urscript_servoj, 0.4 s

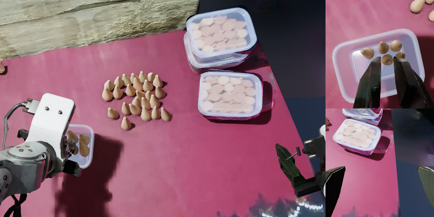R joints -27 -7 -21 -33 -49 69 79, 306 -206 144, 77 23 -60, 29 -96 1, 82. L joints -42 48 -20 1 -72 68 24, 323 169 48, 48 -13 -87, -27 -96 0, 15. Camera 115 3 746, 37 1 -93, 2 -100 0
servoj([-0.4700, -0.1212, -0.3695, -0.5829, -0.8487, 1.1996, 1.3706]) # right
rq_move(0) # right
servoj([-0.7353, 0.8404, -0.3540, 0.0155, -1.2535, 1.1791, 0.4178]) # left
rq_move(210) # left

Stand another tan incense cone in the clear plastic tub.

servoj([-0.8418, 0.7432, -0.3065, 0.0387, -1.3934, 1.2964, 0.6291]) # left
rq_move(211) # left
